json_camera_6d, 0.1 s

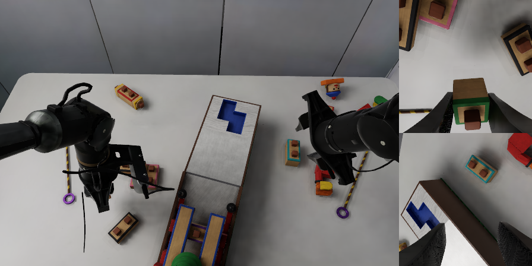R 214 15 565, -8 11 99, 36 93 -8, 50. L -217 123 637, -17 63 76, 37 75 -54, 31. Camera 665, 0 -58 -81
{"right": {"position": [0.214, 0.015, 0.565], "rotation": [0.929, -0.351, 0.116, 0.360, 0.929, -0.078], "gripper": 0.050}, "left": {"position": [-0.217, 0.123, 0.637], "rotation": [0.914, -0.184, 0.361, 0.367, 0.754, -0.544], "gripper": 0.031}}

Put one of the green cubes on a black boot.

{"right": {"position": [0.214, 0.015, 0.565], "rotation": [0.929, -0.351, 0.116, 0.361, 0.929, -0.079], "gripper": 0.049}, "left": {"position": [-0.193, 0.134, 0.612], "rotation": [0.983, 0.174, 0.051, -0.119, 0.830, -0.544], "gripper": 0.018}}
